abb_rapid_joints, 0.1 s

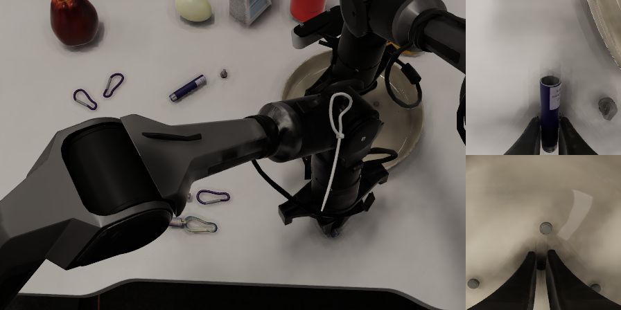R joints 25 131 -93 0 56 -11, 401 -130 17, -1 0 -100, 57 -82 -1, 7. L joints -61 139 -107 -10 65 -80, 215 -108 15, -20 -7 -98, 46 -88 -3, 12. Camera -9 -8 715, 41 5 -91, 7 -100 -2
T_ROB_R: MoveAbsJ [24.7,130.8,-93.5,-0.3,55.8,-11.1], vmax, fine, tool0;
T_ROB_R: g_MoveTo 6.8;
T_ROB_L: MoveAbsJ [-60.8,138.5,-107.2,-9.9,65.3,-80.4], vmax, fine, tool0;
T_ROB_L: g_MoveTo 11.6;

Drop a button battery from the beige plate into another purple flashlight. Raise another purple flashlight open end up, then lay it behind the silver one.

T_ROB_R: MoveAbsJ [24.7,131.4,-93.0,-0.6,55.6,-10.8], vmax, fine, tool0;
T_ROB_R: g_MoveTo 0.0;
T_ROB_L: MoveAbsJ [-60.9,136.0,-105.9,-9.6,65.4,-80.4], vmax, fine, tool0;
T_ROB_L: g_MoveTo 0.0;
